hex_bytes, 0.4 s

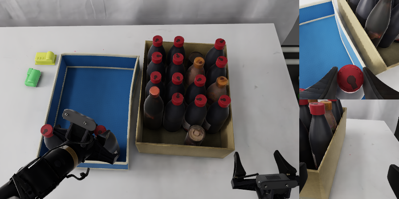R 290 699 190, -4 26 97, 100 -2 5, 100. L -121 648 240, 34 67 66, 89 -1 -45, 31. Camera 865, 1 89 46, 100 -1 0

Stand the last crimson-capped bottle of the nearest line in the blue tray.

80080080080080080000079F7FA85F8068107FAFFF
